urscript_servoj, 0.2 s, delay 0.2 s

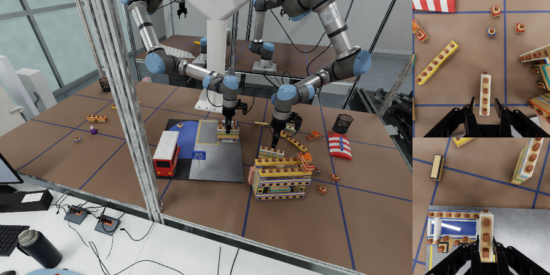R joints 24 -12 50 -85 107 -32, 440 195 91, -1 1 -100, 97 23 -1, 32. L joints -55 -102 -100 -99 -126 -134, 511 461 109, 0 1 -100, 100 -6 0, 54. Camera 1442 365 842, -75 -23 -62, -29 96 0
servoj([0.4268, -0.2145, 0.8736, -1.4844, 1.8686, -0.5566]) # right
rq_move(161) # right
servoj([-0.9576, -1.7760, -1.7409, -1.7248, -2.1921, -2.3472]) # left
rq_move(98) # left

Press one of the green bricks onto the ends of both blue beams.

servoj([0.4267, -0.2130, 0.8600, -1.4720, 1.8683, -0.5561]) # right
rq_move(255) # right
